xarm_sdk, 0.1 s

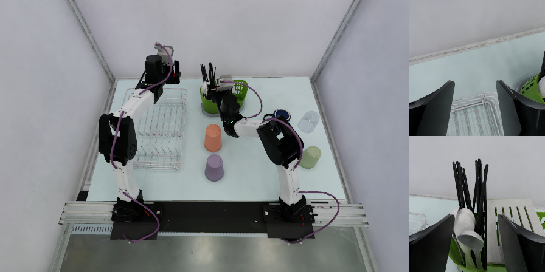R 522 -16 204, 96 23 13, 24 -97 -6, 57. L 578 175 225, 92 -25 -31, -26 -96 2, 56. Camera -188 7 960, 50 3 -86, 1 -100 -2
right.set_servo_cartesian([521.8, -15.7, 204.0, -22.3, -81.6, -143.9])
right.set_gripper_position(565)
left.set_servo_cartesian([578.1, 175.4, 225.3, 177.1, -71.7, -12.5])
left.set_gripper_position(550)

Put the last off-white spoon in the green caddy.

right.set_servo_cartesian([508.7, -20.8, 202.2, -27.9, -83.9, -138.9])
left.set_servo_cartesian([578.2, 175.4, 225.4, 177.1, -71.8, -12.5])
left.set_gripper_position(563)
